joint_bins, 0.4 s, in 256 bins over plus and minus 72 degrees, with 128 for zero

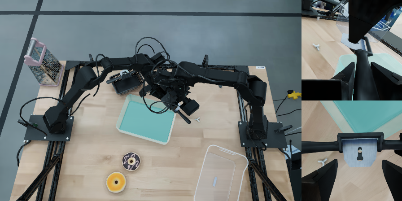R joints -14 115 102 -78 -2 -56, 100 -94 130, -5 -2 -100, 76 65 -5, 54. L joints 35 142 108 -43 79 53, 130 -40 103, -79 -58 -20, -61 69 40, 18. Camera -298 21 1029, 41 1 -91, 3 -100 1

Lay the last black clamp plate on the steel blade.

117 111 103 136 128 193 145 128 128 128 128 128 128 0
